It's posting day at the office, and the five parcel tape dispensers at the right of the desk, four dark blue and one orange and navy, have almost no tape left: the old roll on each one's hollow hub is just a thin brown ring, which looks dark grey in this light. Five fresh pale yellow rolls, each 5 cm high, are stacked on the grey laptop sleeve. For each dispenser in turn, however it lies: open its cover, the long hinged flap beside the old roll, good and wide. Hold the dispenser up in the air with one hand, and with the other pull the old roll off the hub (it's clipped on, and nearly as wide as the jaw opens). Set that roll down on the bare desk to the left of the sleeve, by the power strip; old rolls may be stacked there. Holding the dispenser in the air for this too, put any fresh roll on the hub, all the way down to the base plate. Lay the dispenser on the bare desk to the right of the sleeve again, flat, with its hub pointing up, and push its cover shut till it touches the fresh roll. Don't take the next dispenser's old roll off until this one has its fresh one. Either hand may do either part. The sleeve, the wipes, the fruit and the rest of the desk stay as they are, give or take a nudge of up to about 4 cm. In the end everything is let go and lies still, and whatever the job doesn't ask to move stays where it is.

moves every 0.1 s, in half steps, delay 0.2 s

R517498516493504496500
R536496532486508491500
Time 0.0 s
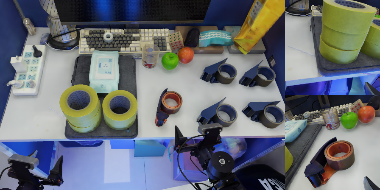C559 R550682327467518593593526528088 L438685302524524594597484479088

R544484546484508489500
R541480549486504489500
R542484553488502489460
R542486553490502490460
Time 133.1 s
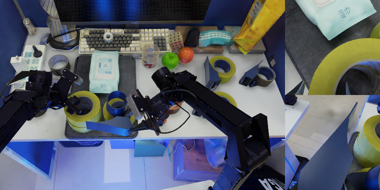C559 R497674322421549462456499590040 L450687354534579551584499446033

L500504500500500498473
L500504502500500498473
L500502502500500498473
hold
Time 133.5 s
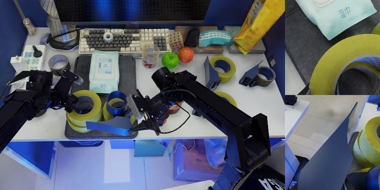C559 R497674322421549462456499590040 L450687354533580551584499446027

hold
hold
hold
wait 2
L500478500
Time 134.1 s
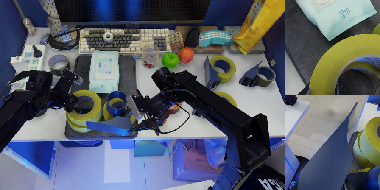C559 R497674322421549462456499590040 L450687354534579551584499446027

L500456500
L498422500
L499388504504502501490
L502366502504506503490
L501362496501508504490
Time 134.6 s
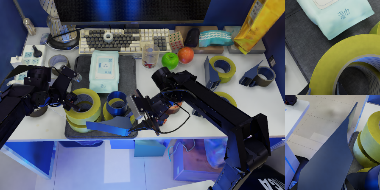C559 R497674322421549462456499590040 L449679354533581549584498446027

L518376481499508504490
L535394468497508504490
L548422453495510503490
L549442449498506502490
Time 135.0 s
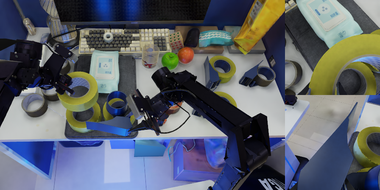C559 R497674322421549462456499590040 L452656354532582548582502443027

L543462439497504504490
L537462440
L523466456
L512474462504500499490
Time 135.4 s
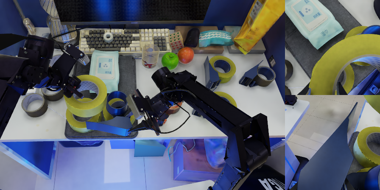C559 R497674322421549462456499590040 L460651344532584544579502439027

L507480465
L507476465
L512474472507502497490
L508476479507502497490
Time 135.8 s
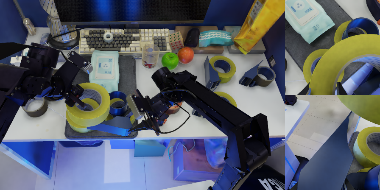C559 R497674322421549462456499590040 L462651337531585542579502438027

L506476483506500499490
L503476484506500499490
L504476482507500497490
L504478480
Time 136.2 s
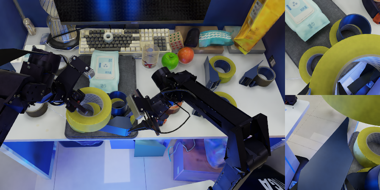C559 R497674322421549462456499590040 L463650334531585542578503438027

L504478482
L504478489507500497490
L503478496
L502478498
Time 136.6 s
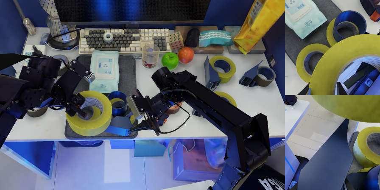C559 R497674322421549462456499590040 L464650331531585542578502437027

L500478498
L500478498
L500478498
L502482500
L502488500
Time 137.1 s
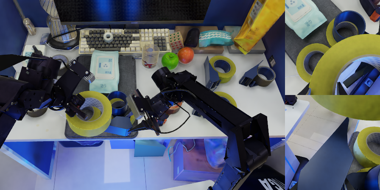C559 R497674322421549462456499590040 L464649331532585543578503437027

L500492500
L500494500
hold
hold
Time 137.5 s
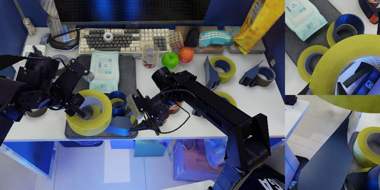C559 R497674322421549462456499590040 L464648331532584545578503437027

hold
hold
L508510520497500495490
L516518542496502491490
L525526558496504487490
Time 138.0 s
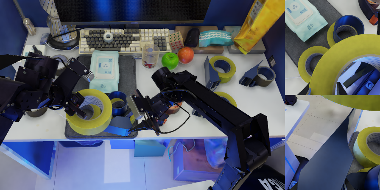C559 R497674322421549462456499590040 L464647332532583545578503437027

L526526564497504485490
L530522565497504483490
L532522566498504481490
L530522563498504481490
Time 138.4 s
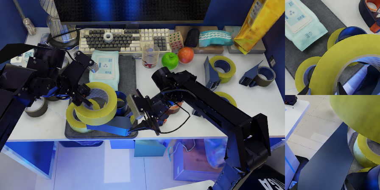C559 R497674322421549462456499590040 L468653344539582542577496437027

L530522563498504481490
L533524549497504483490
L533530537497504483490
L534534515498504487490
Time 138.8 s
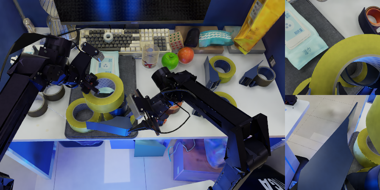C559 R497674322421549462456499590040 L473658355546579541577488437027

L535536501500504490490
L532530492500504492490
L526516493502504492490
L524502495503502495490
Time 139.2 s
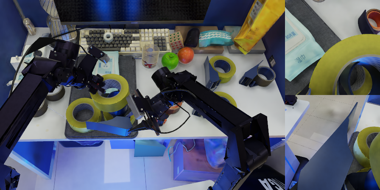C559 R497675322421549462457500590040 L477667357549578538576484437027

L526502491
L522500492
L511504496504502503490
L504506499507500507490
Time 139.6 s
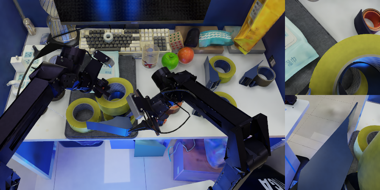C559 R497675322421549462457500590040 L481669356550577538575483436027

L504506499506502509490
L507506497507502514490
L506506499510502520490
L504508499510502520490
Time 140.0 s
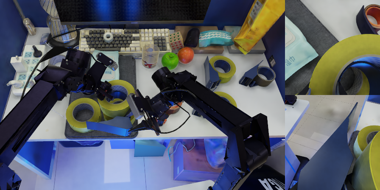C559 R497675322421549462457500590040 L482671355545579540576489436027

L504506499509502518490
L502504498507502516490
L502500498504500509490
hold
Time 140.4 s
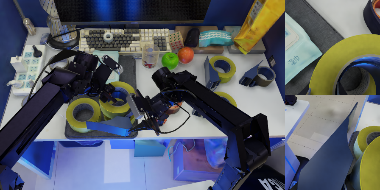C559 R497675322421549462457500590040 L483672355536582544576502435027

hold
hold
L500498500500500502517
L500498500500500502517
L500500500500500500515
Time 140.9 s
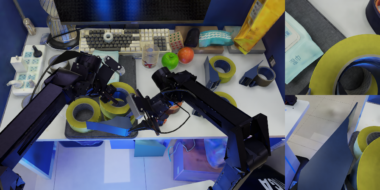C559 R497675322421549462457500590040 L483672355535582545576503435028

R497492504503498507490 L495516495
R495488505504498509490 L495514495
R493488503502498509490 L495508497
R493490503501498506490 L494506499
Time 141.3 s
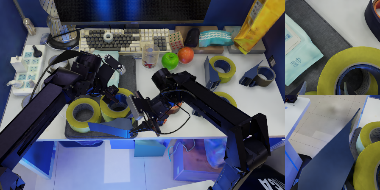C559 R498676321422550462457502590040 L483671355536582546576503435043

R498492502 L493486494
L493466493
L494452491502508500500
L494450489502516498500
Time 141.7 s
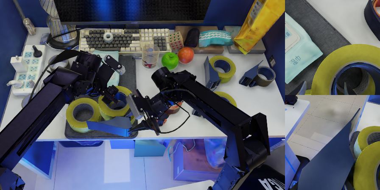C559 R497675322421549462456500590040 L483669355535582545576503435043

L497466485501530494500
L499480484502538492500
R515500505500508500490 L502490480502544490540
R529498510500516500490 L506490479504544491540
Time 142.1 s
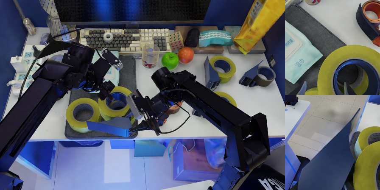C559 R497675321422548461456500590040 L482662353544580540566501425043

R551498519500526500490 L509494477504542491530
R564496525502532500490 L509496477504538491512
R570496526500534500490 L507502477502532492500
R570496526500534500490 L509502477502530492500
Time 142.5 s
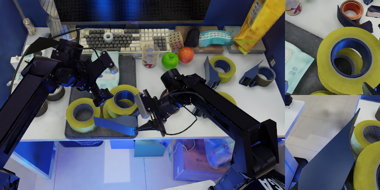C559 R506674324417548473469500595040 L482660349557576530546500411086

R571496524500532500490 L508504479501526494500
R569496520500532500490 L508504479501524494500
R569496520500530500490 L506504479501520494500
R571496521500530500490 L507506477501518494500
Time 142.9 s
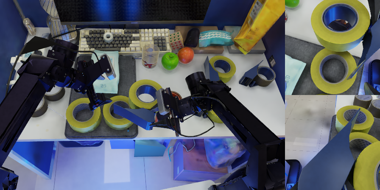C559 R520673329413548491490500600040 L482660346564574522532500405087

R572498519500530500490 L507506477499518494500
R573498515500530500490 L507498477501516494500
R573498515500528500490 L507498477501516494500
R573498515500528500490 L507500477501516494500
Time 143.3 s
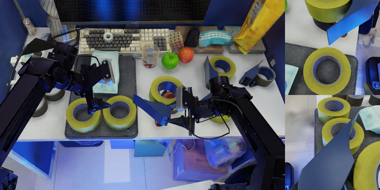C559 R534672333412547510511500599040 L483661342568572515523499403087

R571500514500528500490 L507500477501516494500
R571500514500528500490 L504500478499514494500
R573502515500528500490 L503498484499510496500
R573502513500528500490 L504496491498506498500
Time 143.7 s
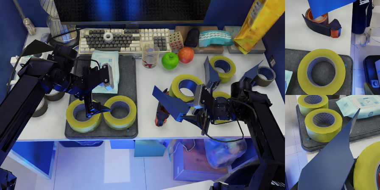C559 R548672336416547527530500595040 L484662339570571510515500401087

R571504510500526500490 L503498495
R571504512500526502490 L503498496
R573504513500528502490 L503500496
R574506515500528502490 L503500496
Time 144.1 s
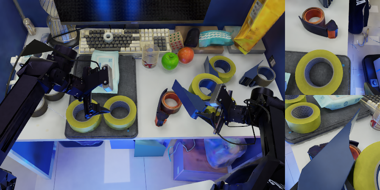C559 R562672339422547542547499588040 L484661338570570510513500401087

R574506517500528500490
R574508517500528500490
R576508517500530500490
R576510517500530502490
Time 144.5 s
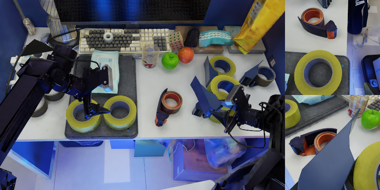C559 R576673342431547556563499578040 L484661338571570509513500401087

R576512517500530502490
R576516517500532502490
R576520515498532502490
R576524515498532502490
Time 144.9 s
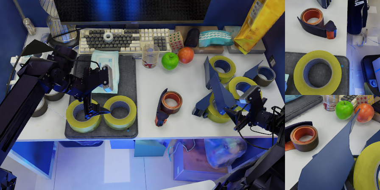C559 R590675345443546568577500564040 L484661338571570508512499401087

R576528515498532500490
R578534516498534498490
R580538516497536495490
R582544517495538495490
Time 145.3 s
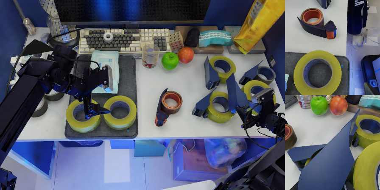C559 R603678348455544578587502549040 L484661338571570508512499401087

R582550517495538495490
R581554514495538493490
R579558514495540493490
R577558514498540491490
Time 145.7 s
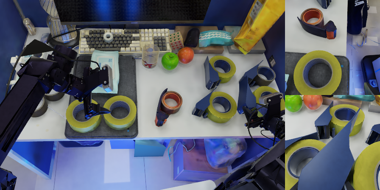C559 R614687350470544585595504532040 L484661338571570508512499401087

R565558511496530491490
R556556507492522488490
R540552504488512487490
R531552500486506487490
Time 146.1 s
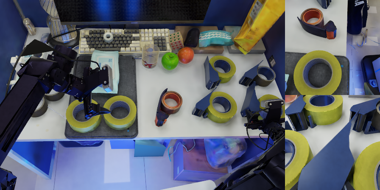C559 R621697352481546587598506519040 L484661338571570508512499401087

R527540499486502487490
R523536497486504489490
R518530491485508493490
R516526491486510497490
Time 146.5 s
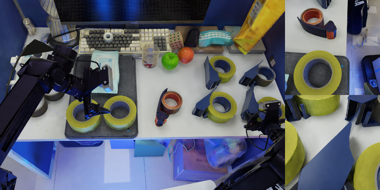C559 R623702353480549585597502522040 L484661338571570508512499401087

R516526491486512497514
R516524491488512498512
R516524491488512498511
R516526489486514499500
